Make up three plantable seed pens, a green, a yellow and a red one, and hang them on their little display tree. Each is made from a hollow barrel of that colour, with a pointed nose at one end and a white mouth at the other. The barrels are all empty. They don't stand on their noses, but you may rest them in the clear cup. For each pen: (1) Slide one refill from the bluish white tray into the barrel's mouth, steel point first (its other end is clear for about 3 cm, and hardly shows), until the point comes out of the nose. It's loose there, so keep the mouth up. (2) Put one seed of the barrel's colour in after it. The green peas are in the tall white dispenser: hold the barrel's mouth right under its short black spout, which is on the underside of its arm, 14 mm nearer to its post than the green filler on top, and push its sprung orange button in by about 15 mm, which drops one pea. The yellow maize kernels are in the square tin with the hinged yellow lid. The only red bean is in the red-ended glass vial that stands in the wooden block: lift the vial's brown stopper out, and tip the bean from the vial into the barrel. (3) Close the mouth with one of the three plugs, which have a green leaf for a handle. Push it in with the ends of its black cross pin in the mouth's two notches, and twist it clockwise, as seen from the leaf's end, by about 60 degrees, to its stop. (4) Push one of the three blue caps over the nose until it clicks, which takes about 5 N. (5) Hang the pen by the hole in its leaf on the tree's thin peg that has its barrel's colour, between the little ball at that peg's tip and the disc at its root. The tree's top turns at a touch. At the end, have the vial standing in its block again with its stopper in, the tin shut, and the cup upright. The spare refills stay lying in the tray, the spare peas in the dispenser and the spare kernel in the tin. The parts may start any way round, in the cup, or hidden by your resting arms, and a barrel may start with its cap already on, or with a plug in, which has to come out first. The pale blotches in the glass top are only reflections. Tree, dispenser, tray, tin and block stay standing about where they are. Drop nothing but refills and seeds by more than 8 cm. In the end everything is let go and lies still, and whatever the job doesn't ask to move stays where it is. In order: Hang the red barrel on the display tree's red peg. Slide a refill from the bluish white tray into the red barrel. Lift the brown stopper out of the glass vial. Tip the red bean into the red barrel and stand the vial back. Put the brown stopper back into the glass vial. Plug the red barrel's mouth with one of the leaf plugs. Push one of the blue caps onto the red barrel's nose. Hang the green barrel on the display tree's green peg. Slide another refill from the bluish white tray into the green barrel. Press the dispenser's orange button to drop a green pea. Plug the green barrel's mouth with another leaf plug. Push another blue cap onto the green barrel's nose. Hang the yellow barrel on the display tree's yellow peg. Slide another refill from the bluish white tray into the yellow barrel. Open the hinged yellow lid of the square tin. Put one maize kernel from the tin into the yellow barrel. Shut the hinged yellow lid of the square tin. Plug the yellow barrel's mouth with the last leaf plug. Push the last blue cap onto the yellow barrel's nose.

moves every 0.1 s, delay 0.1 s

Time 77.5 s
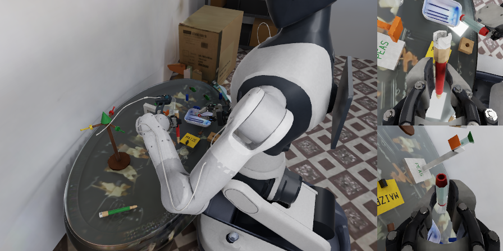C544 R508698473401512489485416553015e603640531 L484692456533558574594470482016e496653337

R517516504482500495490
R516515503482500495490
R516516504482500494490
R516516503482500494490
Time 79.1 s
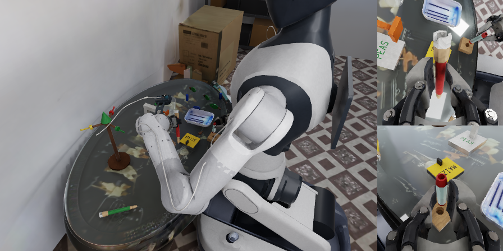C544 R530720475406522472470495595015e616640528 L484692456533558574594470482016e496653337

R502509500498500499490
R502508501
R502508501499500499490
R502509501499500499490
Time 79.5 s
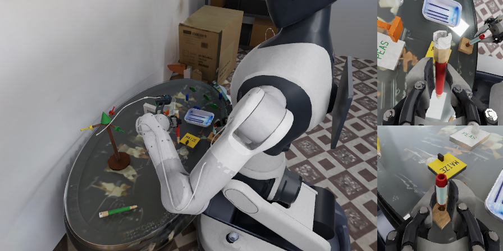C544 R530723475407522471470498595015e615642528 L484692456533558574594470482016e496653337

R501507500
R501504500
hold
hold
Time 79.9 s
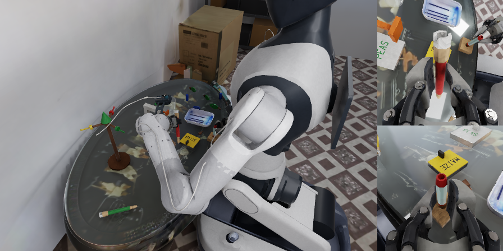C544 R531725475407522471470499595015e614644527 L484692456533558574594470482016e496653337

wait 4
R500503500
R500506500
R500506500
R500503500
hold
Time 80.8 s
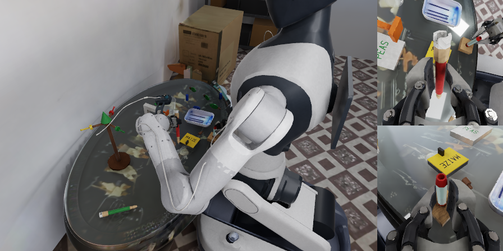C544 R531727475407522471470498595015e614645527 L484692456533558574594470482016e496653337

R500502500
R500504500
R500503500
hold
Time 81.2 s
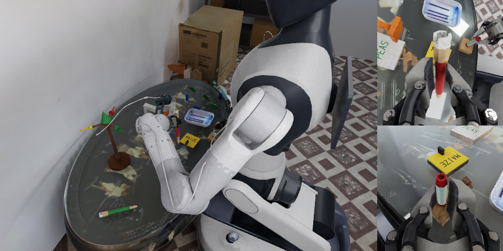C544 R531728475407522471470498595015e614645526 L484692456533558574594470482016e496653337

hold
hold
R500503500
R500506500
R500507500
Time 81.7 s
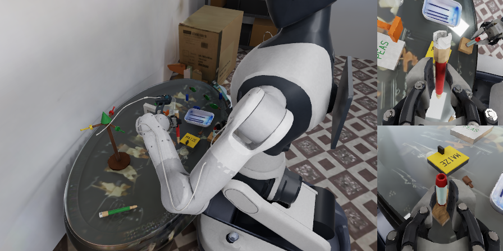C544 R531729475407522471470498595015e613646526 L484692456533558574594470482016e496653337

R500507500
R500507500
R500506500
R500503500499500500524
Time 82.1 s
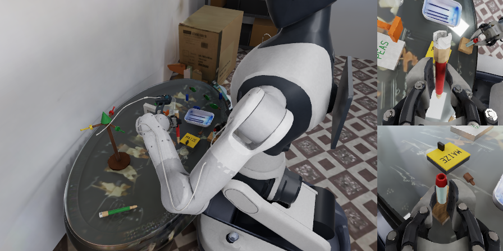C544 R530731475407522471470498595015e612648525 L484692456533558574594470482016e496653337

R501501500499500500524
R501501500500500499520
R500501500500500499505
hold
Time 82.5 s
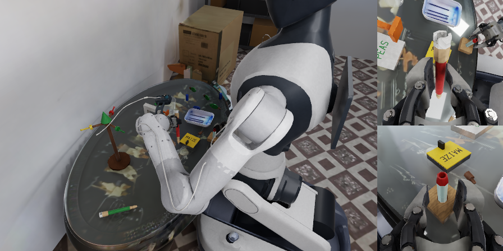C544 R531732475407522471470499595037e612648525 L484692456533558574594470482016e496653337

hold
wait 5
R515487505501500499494
R529475511502500499494
R523482515505499493500
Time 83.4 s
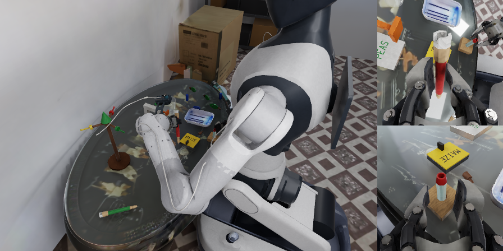C544 R536727477407524471470498595033e615643527 L484692456533558574594470482016e496653337

R509493515507498487500
R497495517509498486500
R494496517510498486500
R492496515509497486500
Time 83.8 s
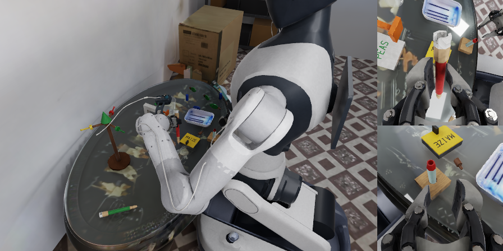C544 R538727483414544473467494594033e620631530 L484692456533558574594470482016e496653337

R491496514509497486500
R489496513510497487500
R488495511510497487500
R487496509509497486500
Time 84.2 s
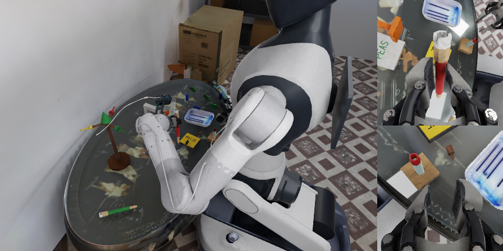C544 R536728489428566477461489591033e622625531 L484692456533558574594470482016e496653337

R486496508509496486500
R484496506509496486500
R483496503509496486500
R482496501508496487500
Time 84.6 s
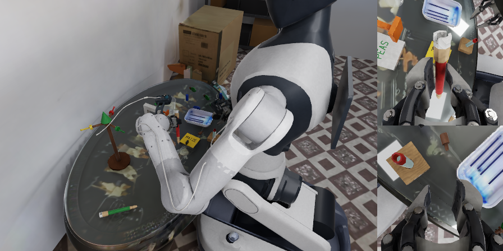C544 R533728492447583484454487588033e619625532 L484692456533558574594470482016e496653337

R481496500508495487500
R481497499508495486500
R480497498509496486500
R479498497509496485500e458528496
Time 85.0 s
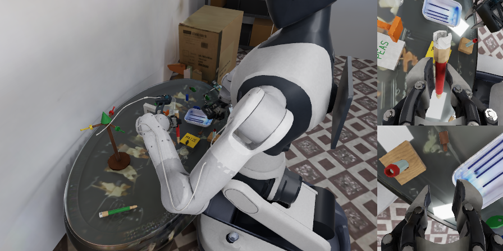C544 R528728492468594493445488583033e608633533 L484692456533558574594470482016e496653337

R478499495508495485500e454528493
R477500493507496485500
R479500492507496485500
R477499491507496486500
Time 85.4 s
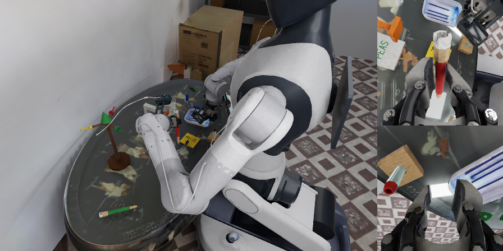C544 R522728490491600503437492578033e589642530 L484692456533558574594470482016e496653337

R480500492506497488500
R484500493505497490500e457495489
R490504496503498493500e466489493
R492505500503499496500
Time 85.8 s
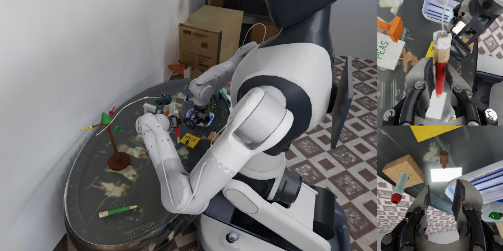C544 R515727486507599510433498574033e572644525 L484692456533558574594470482016e496653337

R495507500503500497500
R496506498502499497500
R496506498502499496500e479489495
R496507498502499496500e477485495
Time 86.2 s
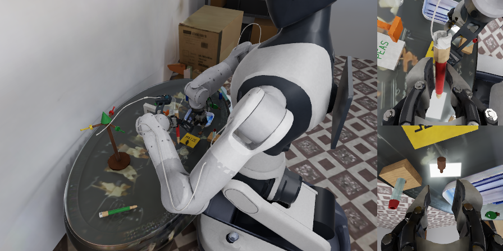C544 R514730485512598513432499573033e565643522 L484692456533558574594470482016e496653337

R494504502503499498500
R497502502
hold
hold
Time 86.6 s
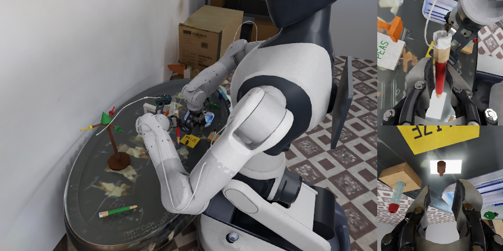C544 R512731485515598515431499573033e559640521 L484692456533558574594470482016e496653337

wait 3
R500510500
R500517499
R502519499
R502512499e492493498
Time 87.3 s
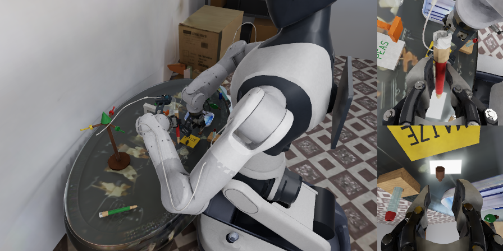C544 R512735485515598515432499573033e558641519 L484692456533558574594470482016e496653337

R502510499500501500500e490490499
R499508503
R500509502
R500508500
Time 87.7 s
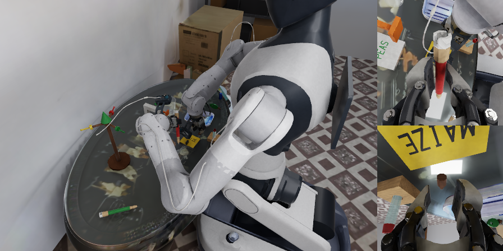C544 R512739485515598515432499574033e556639518 L484692456533558574594470482016e496653337

R501509499e493496497
R501509499e492494497
R500507502
R500504501
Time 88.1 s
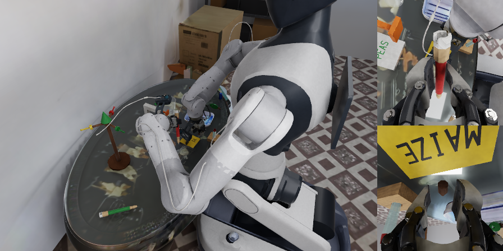C544 R512742484515598515432499573033e554639517 L484692456533558574594470482016e496653337

R500502500500501500468
R501501499500501500468
R501501499499500500480
R501501499499500500488
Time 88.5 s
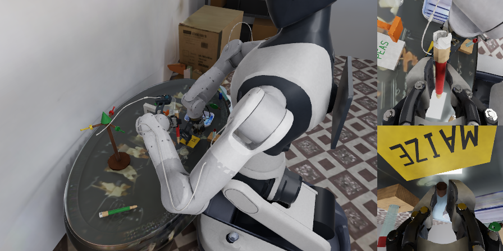C544 R512742485515598515433499574013e554639517 L484692456533558574594470482016e496653337

R501501499500500500488
R501501499500500500488
hold
hold
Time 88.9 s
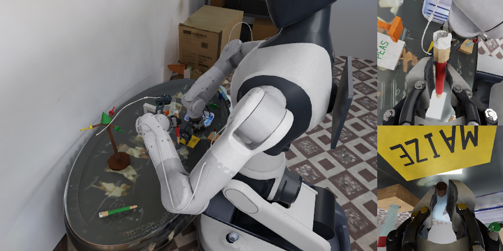C544 R512743485515598515433499574013e554638518 L484692456533558574594470482016e496653337

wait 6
R500481499499500501490
R500462499498500502490
R494465501496502510490
R492479502494504516490
R497488502493504516490
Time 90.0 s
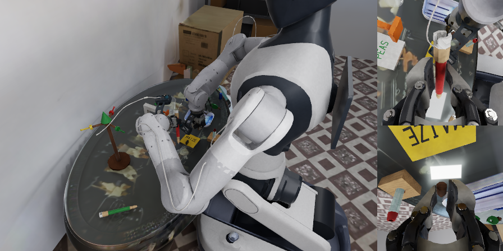C544 R511733485507599511434496575013e559633523 L484692456533558574594470482016e496653337

R497488502492504517490e534491520
R498489501492504517490
R501490502492504516490
R503490499492504516490
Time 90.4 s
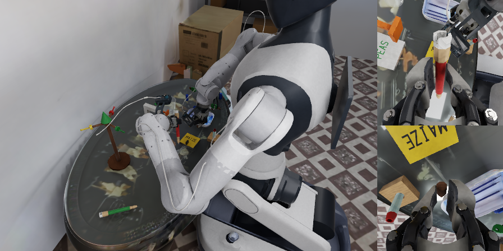C544 R510728485482598500440489580013e573631531 L484692456533558574594470482016e496653337

R505491499492504516490
R507492497491504516490
R508492497491504516490
R510492497491504515490
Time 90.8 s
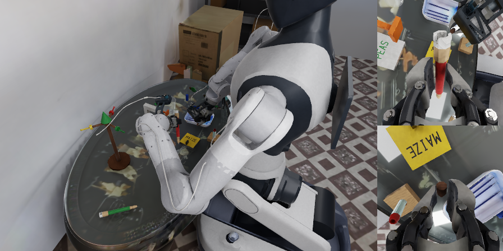C544 R510724485458590490448486584013e589629535 L484692456533558574594470482016e496653337

R511493496491504515490
R512493496491504515490
R515493495490504515490
R516493495490504515490
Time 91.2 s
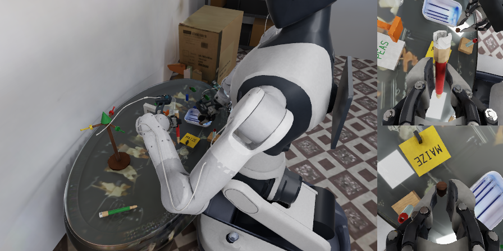C544 R513720483438576481456486588013e604628535 L484692456533558574594470482016e496653337

R517494495491504514490
R518494493491503514490
R519494493490503514490
R521496494490503514490
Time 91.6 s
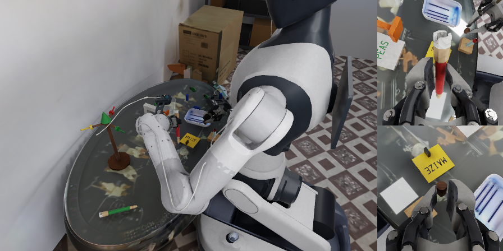C544 R518716480421556474462490592013e613627534 L484692456533558574594470482016e496653337

R522496494491503514490
R522497494492503512490
R519498494493502510490
R515499494494501508490
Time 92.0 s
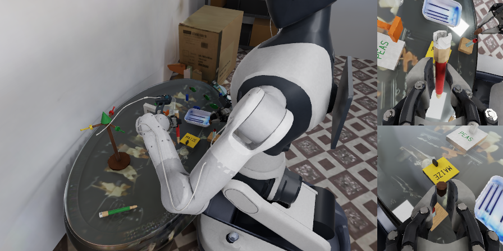C544 R525713477411535471467495594013e616629533 L484692456533558574594470482016e496653337

R509501497496501504490e503507497
R506505499498501503490e502508497
R503506500498501503490
R504508499499501502490
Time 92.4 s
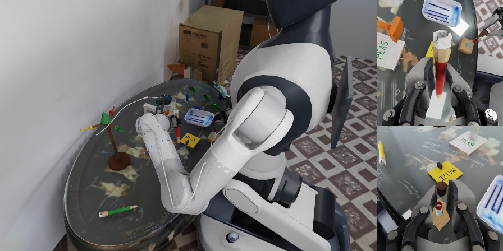C544 R529713476408526470469498595013e616632532 L484692456533558574594470482016e496653337

R503507499499500503490
R503507499498500503490
R504508500498501502490
R503505500
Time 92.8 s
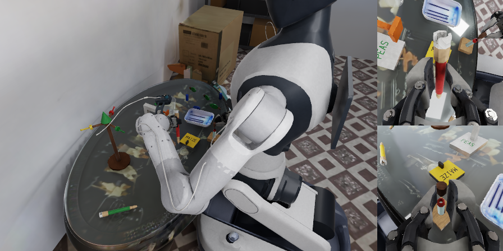C544 R530715475407522470469499595013e614635531 L484692456533558574594470482016e496653337

R502503500
hold
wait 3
R500503500
R500506500
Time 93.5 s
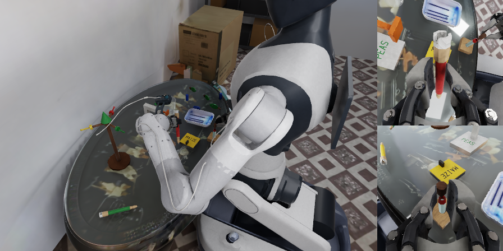C544 R531717475407521471470499595013e613637531 L484692456533558574594470482015e496653337

R500505500
R500503500
hold
R500502500
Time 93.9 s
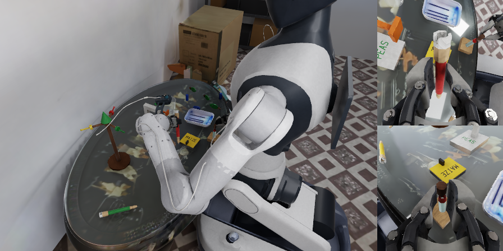C544 R531718475407521471470499595013e613638530 L484692456533558574594470482015e496653337

R500504501
R500503501
R500502501
R500502501
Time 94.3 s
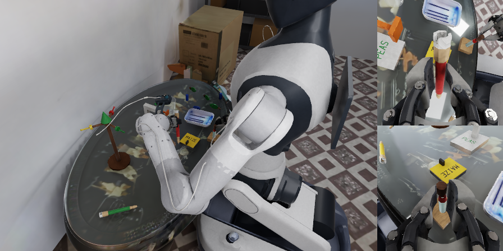C544 R531718475407521470470499595013e612638530 L484692456533558574594470482015e496653337

R500502501
R500502501
R500502501
R501502501
R501502501
R501500501
R501498501
R500498501
R499497501
R499498501
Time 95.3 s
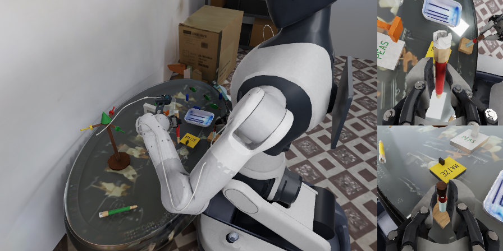C544 R531718475407522471470500595013e613638530 L484692456533558574594470482015e496653337

R499498501
R499498501
R499498501
R499498501
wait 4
R500500499
R501501499
hold
hold
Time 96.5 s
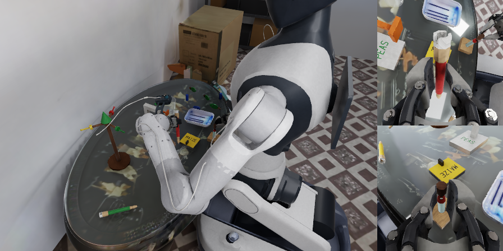C544 R531718475407521471470499595013e613638530 L484692456533558574594470482015e496653337

R501503499
R501505499
R500504499
R500502499
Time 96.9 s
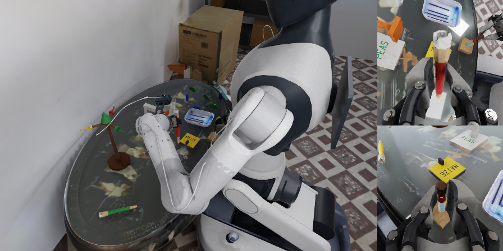C544 R531719475407521471470499595013e612638530 L484692456533558574594470482015e496653337

hold
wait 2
R500503500
R500505500
R500506500
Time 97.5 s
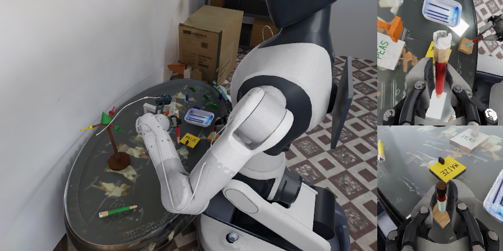C544 R531720475407521471470499595013e612639530 L484692456533558574594470482015e496653337

R500506500
R500503500500500501526
R500501500500500501526
R499500500500500500521
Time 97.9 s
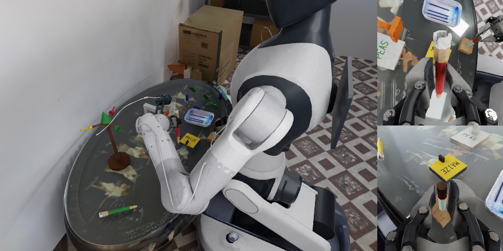C544 R531722475407521471470499595025e611640530 L484692456533558574594470482015e496653337

R499500501500500500505
hold
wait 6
R514489508502499500492
R529479516503498499492
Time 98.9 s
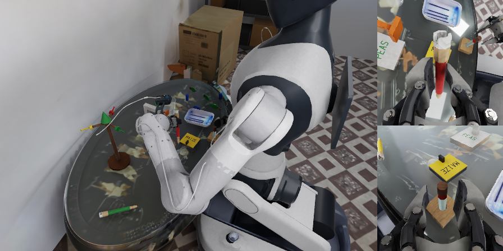C544 R532721475407521470469499595037e612639530 L484692456533558574594470482015e496653337

R518487526508495496495
R497497531513492494500
R489498523509495498500
R488497523509495498500
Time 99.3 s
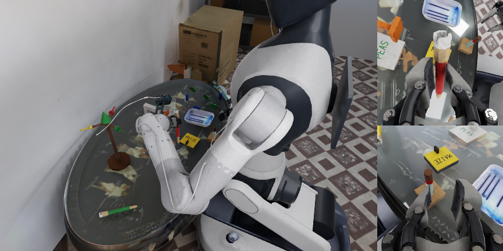C544 R536717485411530466461490592031e619628532 L484692456533558574594470482015e496653337

R489503527513491495500
R489499526511494497500
R489499526510494497500
R490503528513490495500
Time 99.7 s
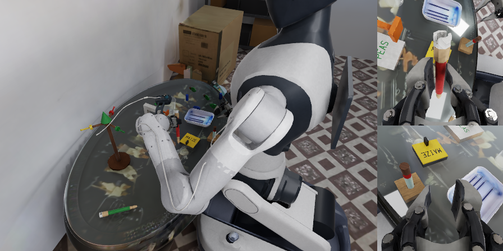C544 R533718493417539462451480585031e621624532 L484692456533558574594470482015e496653337

R485502538516489495500
R486501538516489495500
R488501537516489495500
R489501536515488495500
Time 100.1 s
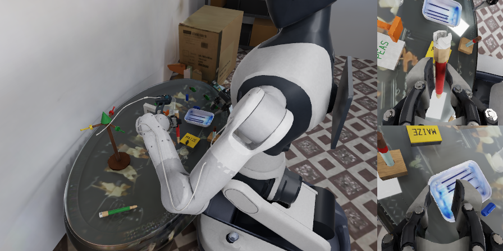C544 R529720506427555458436468570031e621622532 L484692456533558574594470482015e496653337

R489501535514488495500
R489502535514487495500
R491502534514487495500
R491501533514487495500
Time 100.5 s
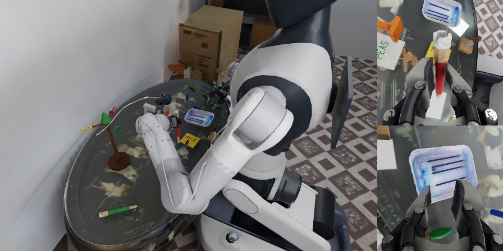C544 R526722519441569458421462549031e618622534 L484692456533558574594470482015e496653337

R492501531514487495500
R493501531513486495500
R495502530512486494500
R495502531512486494500e482508502
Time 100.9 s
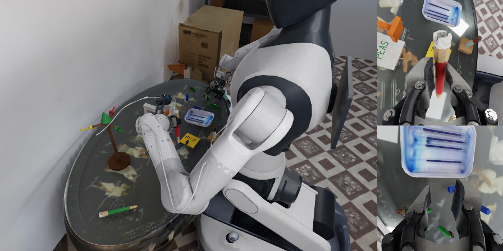C544 R524723531456581461411462524031e611623535 L484692456533558574594470482015e496653337

R496502529512486494500e482507502
R497503528511486494500
R500503527511485494500
R500503528511485494500
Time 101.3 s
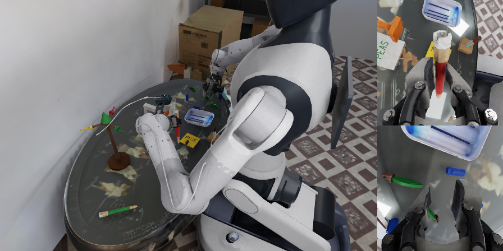C544 R523724543471590468405469498031e603625536 L484692456533558574594470482015e496653337

R502503527511485493500
R503503527510485493500
R504503524509486494500
R504503521508488494500
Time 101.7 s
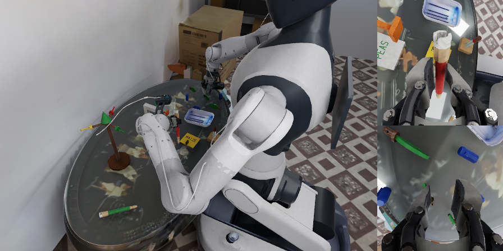C544 R524725554486596477406480473031e594625537 L484692456533558574594470482015e496653337

R503503516506490495500
R502505512504492497500
R503507508503495498500
R503507505502496498500
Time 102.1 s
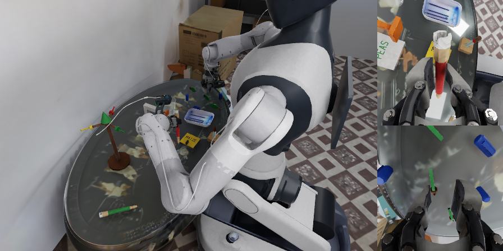C544 R525726560494598484409487460031e589625536 L484692456533558574594470482015e496653337

R502507504502496498500
R503508504502497498500
R503508504502497498500
R504508504502497498500
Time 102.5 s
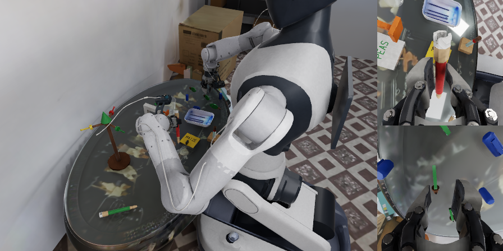C544 R526728562496599486411490455031e587625536 L484692456533558574594470482015e496653337

R503505501
R502503500
R501502499
R501502499
